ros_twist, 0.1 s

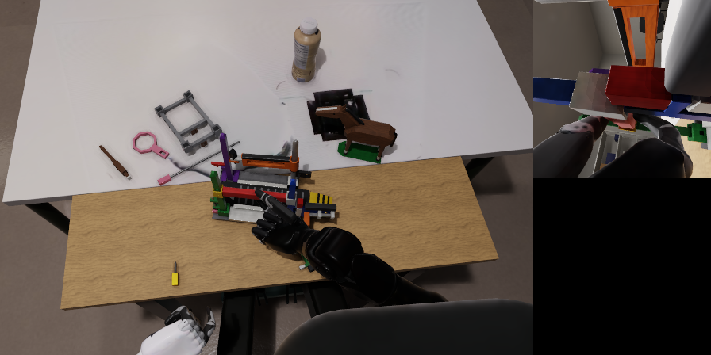R 454 59 122, 76 63 18, 16 10 -98, 22, tips -1 93 171, -1 137 178, -14 100 120, -32 100 120, -50 102 118. L 244 186 53, 75 -26 -61, -3 -93 36, 32, tips -1 97 165, -5 145 174, 7 102 116, 26 106 115, 44 111 111. Camera 117 64 872, 44 -3 -90, -8 -100 0

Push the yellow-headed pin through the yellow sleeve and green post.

right_twist: {linear: {x: 0.000, y: 0.000, z: 0.000}, angular: {x: 0.00, y: 0.00, z: 0.00}}
right_gripper: {position: 0.000}
right_thumb: {thumb_x: 0.000, thumb_y: 0.000, thumb_z: 0.000}
right_index: {index_x: 0.000, index_y: 0.000, index_z: 0.000}
right_middle: {middle_x: 0.000, middle_y: 0.000, middle_z: 0.000}
right_ring: {ring_x: 0.000, ring_y: 0.000, ring_z: 0.000}
right_little: {little_x: 0.000, little_y: 0.000, little_z: 0.000}
left_twist: {linear: {x: 0.058, y: 0.075, z: -0.059}, angular: {x: 0.56, y: -0.29, z: 0.12}}
left_gripper: {position: 0.029}
left_thumb: {thumb_x: 0.000, thumb_y: 0.000, thumb_z: 0.000}
left_index: {index_x: 0.000, index_y: 0.000, index_z: 0.000}
left_middle: {middle_x: 0.000, middle_y: 0.000, middle_z: 0.000}
left_ring: {ring_x: 0.000, ring_y: 0.000, ring_z: 0.000}
left_little: {little_x: 0.000, little_y: 0.000, little_z: 0.000}
